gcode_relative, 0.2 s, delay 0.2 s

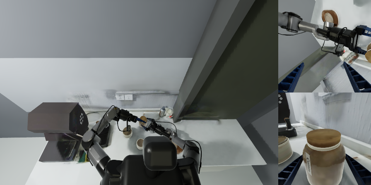R 504 -10 71, 57 82 -11, 82 -57 0, 97. L 400 20 282, -15 -87 -47, 54 32 -78, 89. Camera -71 74 1200, 67 -2 -74, -2 -100 1

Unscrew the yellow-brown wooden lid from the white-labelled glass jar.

T1 G91 G1 X-32.1 Y6.7 Z-2.2 A0.3 B0.1 C4.4 S85.2
T2 G91 G1 X5.0 Y-0.3 Z-22.9 A12.1 B-8.9 C-10.1 S88.5
